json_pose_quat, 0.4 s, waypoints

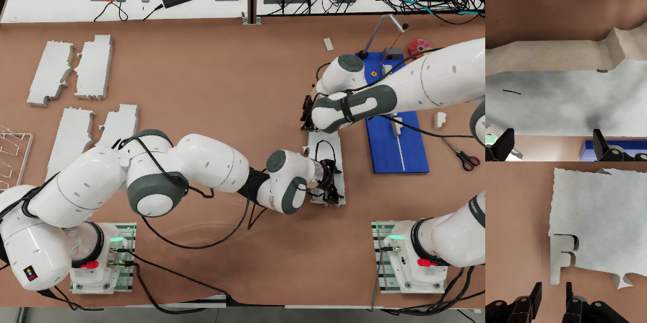R 430 -193 55, -1 17 -98, -100 -4 1, 32. L 193 -308 32, -3 -71 -71, 100 -3 0, 88. Camera -64 18 1047, 33 2 -94, -1 -100 -2
{"right": {"position": [0.430, -0.193, 0.055], "rotation": [0.058, -0.718, 0.690, 0.064], "gripper": 0.032}, "left": {"position": [0.193, -0.308, 0.032], "rotation": [0.265, 0.664, 0.643, -0.275], "gripper": 0.088}}

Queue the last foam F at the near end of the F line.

{"right": {"position": [0.432, -0.195, 0.023], "rotation": [0.060, -0.716, 0.692, 0.064], "gripper": 0.031}, "left": {"position": [0.193, -0.308, 0.028], "rotation": [0.262, 0.664, 0.644, -0.275]}}
